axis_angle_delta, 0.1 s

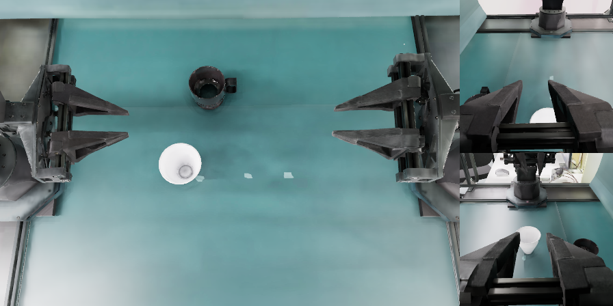R 9 -133 296, 4 98 -17, 100 -3 3, 26. L 20 163 260, 8 -97 -21, -100 -8 0, 26. Camera -139 4 690, 26 1 -97, 0 -100 -1

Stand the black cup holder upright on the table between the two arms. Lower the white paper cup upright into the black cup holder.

right position: 2.0 3.3 0.0; rotation: -0.89 0.05 -0.46 6.5; gripper: 2.6
left position: 1.2 -0.9 -1.1; rotation: 0.94 -0.06 0.34 5.7; gripper: 2.6
